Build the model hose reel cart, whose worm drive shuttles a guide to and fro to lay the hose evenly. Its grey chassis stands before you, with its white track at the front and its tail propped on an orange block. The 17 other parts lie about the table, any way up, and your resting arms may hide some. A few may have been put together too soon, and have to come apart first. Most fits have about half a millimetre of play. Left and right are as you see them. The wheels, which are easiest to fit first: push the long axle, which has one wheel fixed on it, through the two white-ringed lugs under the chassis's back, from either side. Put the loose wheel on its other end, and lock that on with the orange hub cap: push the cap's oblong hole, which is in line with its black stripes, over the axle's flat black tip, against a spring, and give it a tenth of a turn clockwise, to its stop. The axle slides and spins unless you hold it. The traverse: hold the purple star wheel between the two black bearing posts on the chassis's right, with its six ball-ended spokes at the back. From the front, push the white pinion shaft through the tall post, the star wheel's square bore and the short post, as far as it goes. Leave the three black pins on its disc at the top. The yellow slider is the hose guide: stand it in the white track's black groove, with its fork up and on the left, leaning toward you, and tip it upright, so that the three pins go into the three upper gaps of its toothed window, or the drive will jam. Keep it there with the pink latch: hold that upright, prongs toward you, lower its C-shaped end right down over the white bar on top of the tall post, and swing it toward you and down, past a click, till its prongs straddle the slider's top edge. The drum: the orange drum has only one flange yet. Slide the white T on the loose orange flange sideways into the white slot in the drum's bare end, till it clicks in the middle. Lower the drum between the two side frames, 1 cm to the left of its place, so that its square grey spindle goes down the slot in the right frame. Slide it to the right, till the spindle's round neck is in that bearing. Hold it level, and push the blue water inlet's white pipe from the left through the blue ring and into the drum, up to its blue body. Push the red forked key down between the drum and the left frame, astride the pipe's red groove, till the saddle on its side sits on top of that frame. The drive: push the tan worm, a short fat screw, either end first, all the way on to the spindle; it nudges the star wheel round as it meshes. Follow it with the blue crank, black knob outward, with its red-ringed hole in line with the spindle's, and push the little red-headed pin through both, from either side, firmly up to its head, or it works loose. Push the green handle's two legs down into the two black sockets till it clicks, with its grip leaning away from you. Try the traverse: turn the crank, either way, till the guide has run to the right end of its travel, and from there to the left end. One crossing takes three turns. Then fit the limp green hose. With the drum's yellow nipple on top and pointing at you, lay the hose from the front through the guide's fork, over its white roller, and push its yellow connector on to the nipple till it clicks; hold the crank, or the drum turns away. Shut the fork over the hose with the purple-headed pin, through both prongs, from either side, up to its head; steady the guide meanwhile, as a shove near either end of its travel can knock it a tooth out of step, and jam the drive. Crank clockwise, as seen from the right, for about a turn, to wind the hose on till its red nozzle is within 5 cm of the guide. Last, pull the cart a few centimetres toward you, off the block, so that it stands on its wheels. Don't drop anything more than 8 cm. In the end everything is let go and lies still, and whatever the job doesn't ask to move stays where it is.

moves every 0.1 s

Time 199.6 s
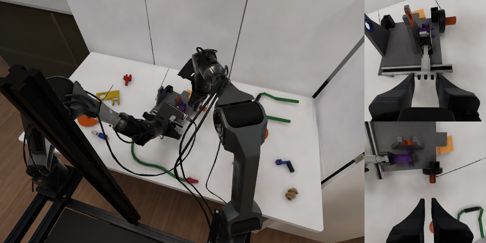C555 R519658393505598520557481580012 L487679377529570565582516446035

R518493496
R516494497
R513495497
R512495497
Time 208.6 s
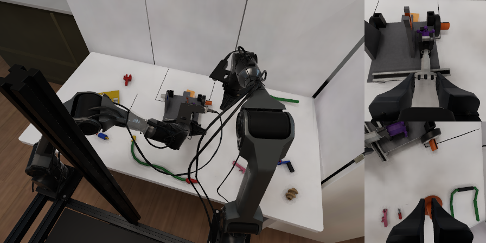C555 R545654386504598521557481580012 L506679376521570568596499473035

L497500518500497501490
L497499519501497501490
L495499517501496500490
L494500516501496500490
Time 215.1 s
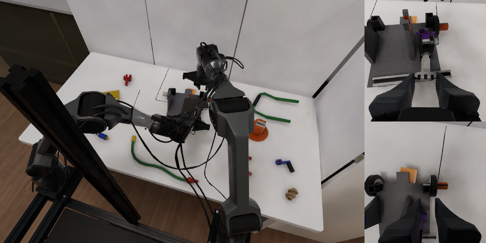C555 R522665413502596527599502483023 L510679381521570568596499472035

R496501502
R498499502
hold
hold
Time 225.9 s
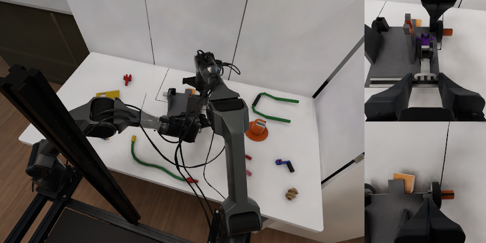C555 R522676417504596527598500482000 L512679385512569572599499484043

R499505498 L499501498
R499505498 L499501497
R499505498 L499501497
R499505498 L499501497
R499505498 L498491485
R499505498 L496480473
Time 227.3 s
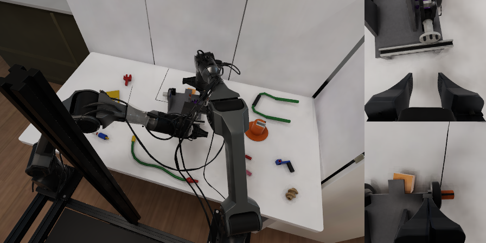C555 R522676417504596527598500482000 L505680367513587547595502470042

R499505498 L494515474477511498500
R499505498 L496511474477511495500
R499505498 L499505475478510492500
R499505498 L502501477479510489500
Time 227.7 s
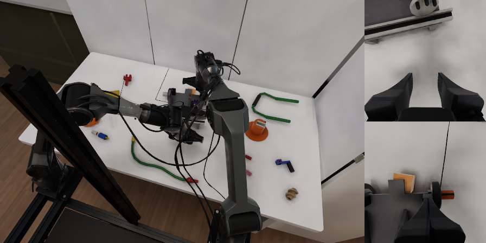C555 R522676417504596527598500482000 L503683359521595522591490459042

R499505498 L505495482482509485500
R499505498 L507490486483507482500
R499505498 L509483495487504478500
R499505498 L510478503491501476500
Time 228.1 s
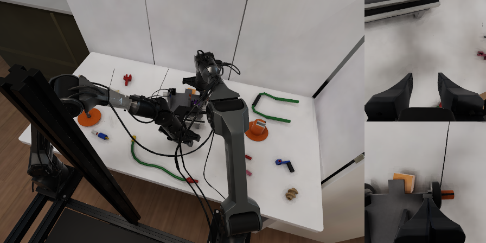C555 R522676417504596527598500482000 L504680355539592503583466457042

R499505498 L507474517497496475500
R499505498 L503472529501492476500
R499505498 L496474538505489480500
R499505498 L490477542507487484500
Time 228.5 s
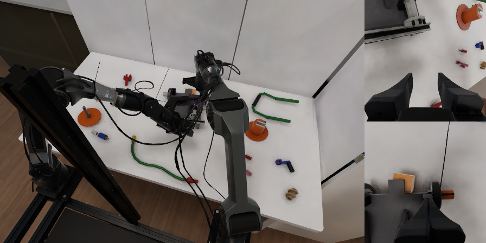C555 R522676417504596527598500482000 L505674361558581505576448461042

R499505498 L488482538507487488500
R499505498 L483487537508487492500
R499505498 L478490538509486495500
R499505498 L473492539509485497500
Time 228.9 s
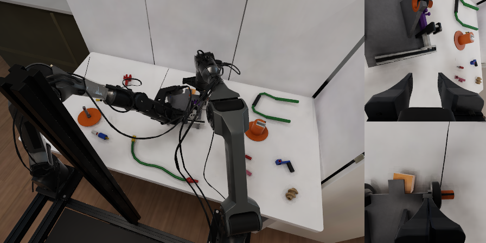C555 R522676417504596527598500482000 L499669374564574521576444467042

R499505498 L469494538509485499500
R499505498 L466496536508485501500
R499505498 L463497534508485503500
R499505498 L473497525506488503500
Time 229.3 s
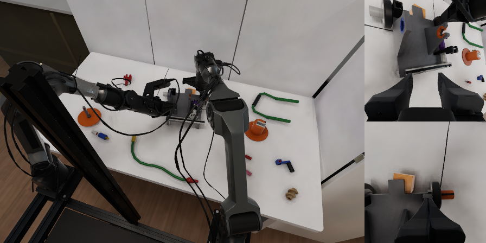C555 R522676417504596527598500482000 L489669384560571536580447473042

R499505498 L471499522505488505500
R499505498 L465502522504487507500
R499505498 L458504523504486508500
R499505498 L466504518503489506500
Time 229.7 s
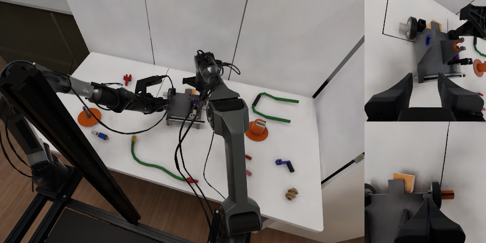C555 R522676417504596527598500482000 L480669390550573547586454480042

R499505498 L466506516503490507500
R499505498 L463508516502490508500
R499505498 L456510517502488510500
R499505498 L466507513501490507500
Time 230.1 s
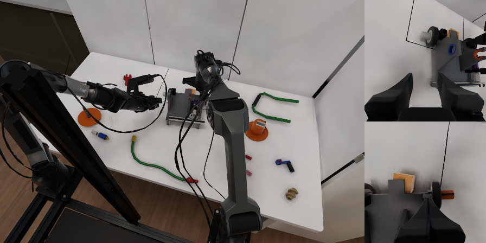C555 R522676417504596527598500482000 L469671395539575553591461487042

R499505498 L466509514501491508504
R499505498 L464511516501491509500
R499506498 L458514518502490511500
R499505498 L467511514501491508500
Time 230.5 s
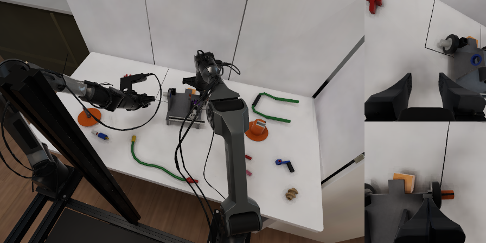C555 R522676417504596527598500482000 L459674400528577558595470494045

R499505498 L467513514501491508500
R499505498 L464515516501491509500
R499505498 L458518519502491511500
R499505498 L466515514501493509500
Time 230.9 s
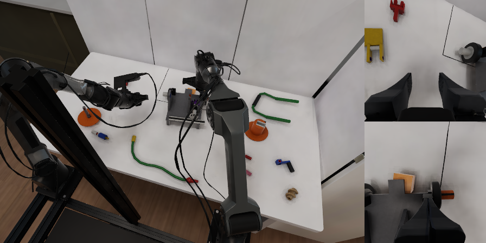C555 R522676417504596527598500482000 L449677405516577561598478502045

R499505498 L466514513501493509500
R499505498 L463514514501492510500
R499505498 L459515516502491511500
R499505498 L465513513501492509500
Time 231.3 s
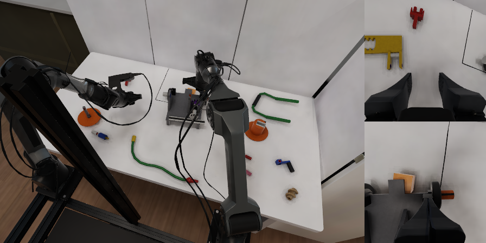C555 R522676417504596527598500482000 L440680409507577563599486507045

R499505498 L469511510501493508500
R499505498 L472510507501494507500
R499505498 L473509506501495507500
R499505498 L476508505500495506500
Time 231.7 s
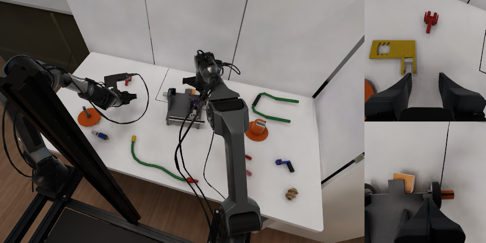C555 R522676417504596527598500482000 L432683412497576565599493512045

R499505498 L479507504500495505500
R499505498 L482507503500496504500
R499505498 L483507503500497504500
R499505498 L484506502500497504500
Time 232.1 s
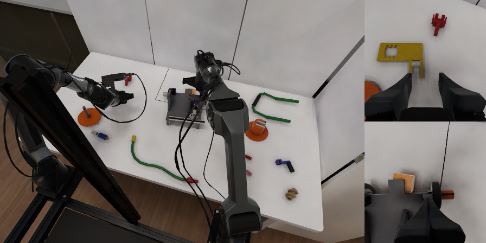C555 R522676417504596527598500482000 L428683414494575565599496515045

R499505498 L484506502500497504500
R499505498 L484506502500496504500
R499505498 L487506501500497503500
R499505498 L490505500499497502500
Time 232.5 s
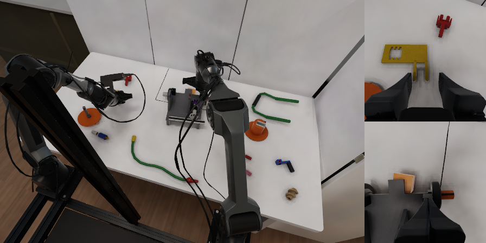C555 R522676417504596527598500482000 L426684415491575566599498516045

R499505498 L492504499499498502500
R499505498 L493504498
R499505498 L493504498
R499505498 L493504498
R499505498 L493503499
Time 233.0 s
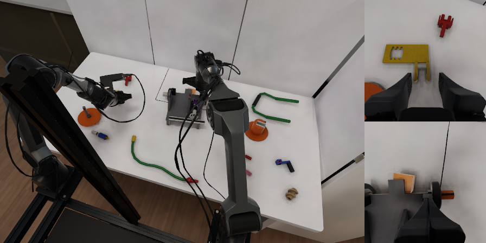C555 R522676417504596527598500482000 L425684415490575566599498517045

R499505498 L495502499
R499505498 L497501499
R499505498
R499505498
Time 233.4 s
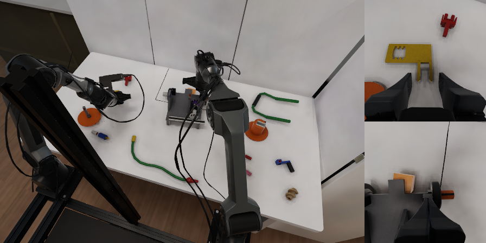C555 R522676417504596527598500482000 L424685415489575565598500518045

R499505498
R499505498
R499505498 L500506505
R499505498 L499511510
R499505498 L499514514
R499505498 L501512518
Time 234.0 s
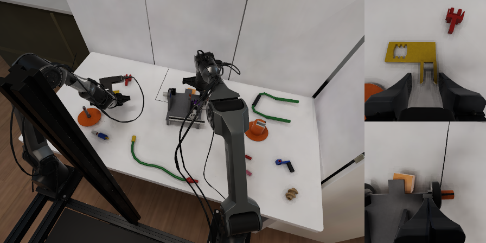C555 R522676417504596527598500482000 L422690416486576564598502519045

R499505498 L503512520502501498500
R499505498 L504512520502502498500
R499505498 L505507514501502497500
R499505498 L506502509501502497500
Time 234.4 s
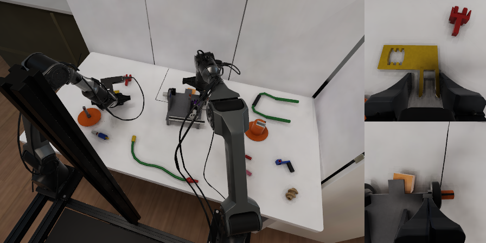C555 R522676417504596527598500482000 L420694420486575564598502519045

R499505498 L507499505
R499505498 L507498504
R499505498 L507498504501501498460
R499505498 L507498504501501498460
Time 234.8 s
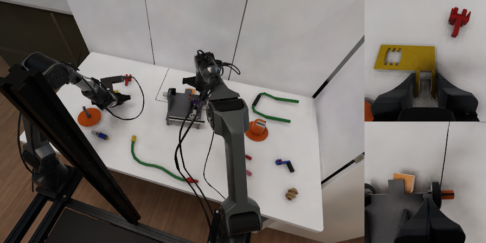C555 R522676417504596527598500482000 L421694421487575565598501519032

R499505498 L506498503500501499469
R499505498 L504499502500501499469
R499505498 L503499501500501500469
R499505498 L502484499
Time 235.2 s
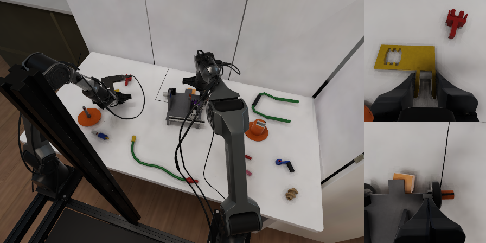C555 R522676417504596527598500482000 L422693422488575565598500518032

R499505498 L502469499
R499505498 L502471499
R499505498 L502481500
R499505498 L502492500
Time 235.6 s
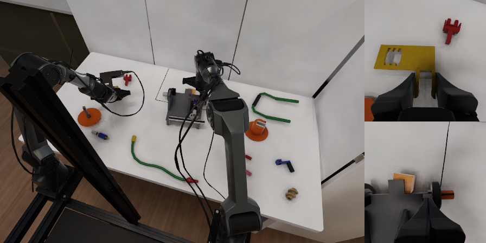C555 R522676417504596527598500482000 L422687422488575565598501518032

R499505498 L502496500
R499505498 L502495500
R499505498 L502495500
R499505498 L502496500
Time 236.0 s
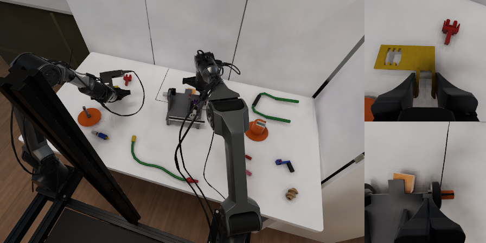C555 R522676417504596527598500482000 L422686422488575565598500517032

R499505498 L501498500
R499505498
R499505498
R499505498
R499502499500500500500 L513493504503503492490
R500498501 L526486507505505485490
